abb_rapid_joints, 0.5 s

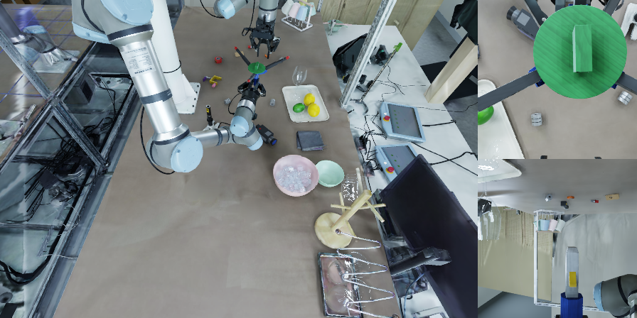R joints 39 -66 71 42 105 -153, 463 -167 269, 20 98 2, -98 20 0, 20. L joints -40 -164 -84 -59 -117 43, 494 -60 335, -1 2 -100, -98 22 1, 46. Camera 439 -1150 1009, -3 58 -82, 100 6 0
T_ROB_R: MoveAbsJ [38.8,-66.0,71.1,41.7,105.3,-153.4], vmax, fine, tool0;
T_ROB_R: g_MoveTo 20.0;
T_ROB_L: MoveAbsJ [-40.0,-164.5,-83.9,-59.1,-116.8,43.1], vmax, fine, tool0;
T_ROB_L: g_MoveTo 45.9;

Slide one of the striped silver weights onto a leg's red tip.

T_ROB_R: g_MoveTo 0.4;
T_ROB_L: MoveAbsJ [-40.5,-150.7,-79.1,-78.5,-117.3,39.6], vmax, fine, tool0;
T_ROB_L: g_MoveTo 46.1;
